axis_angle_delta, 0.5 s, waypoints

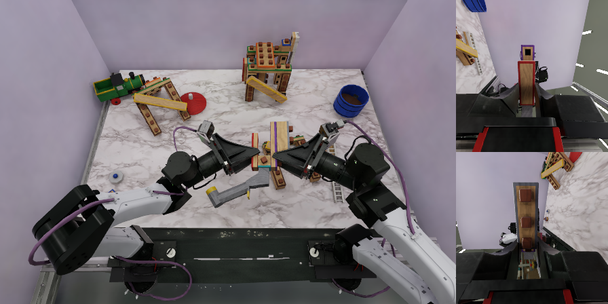R 195 -87 272, 55 83 -8, 10 -16 -98, 31. L 212 -23 263, 47 -87 19, -9 16 98, 31. Camera -107 49 848, 48 -1 -88, -1 -100 0

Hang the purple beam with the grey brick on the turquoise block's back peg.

right position: -1.2 1.0 -1.4; rotation: -0.59 0.47 0.66 5.0; gripper: 0.0
left position: -1.7 -1.0 0.6; rotation: -0.05 -0.26 -0.96 4.5; gripper: 0.0
